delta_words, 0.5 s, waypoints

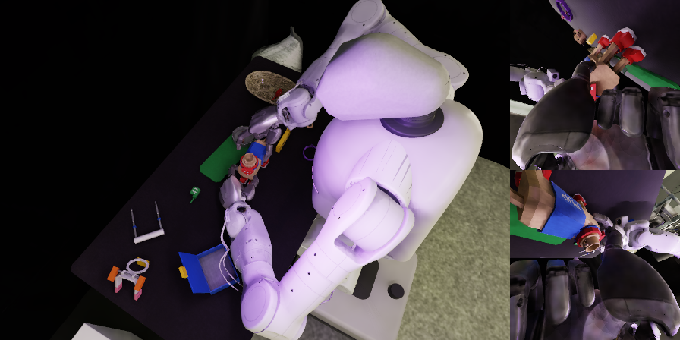R 1 894 602, -21 91 -35, 90 4 -44, 85, tips -62 -46 201, -61 -148 201, -26 -77 96, -5 -81 91, 14 -87 80. L -27 972 551, 40 49 77, -89 0 46, 55, tips -48 64 200, -49 131 199, -22 72 103, -2 75 100, 16 82 87. Camera 1045, 0 86 51, 100 0 0

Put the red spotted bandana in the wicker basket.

R left 6 up 1 near 7 cw 1 tipright 1 open 3t500499500i500501500m500500500 L right 0 tipaway 0 close 16t500499500i500500500
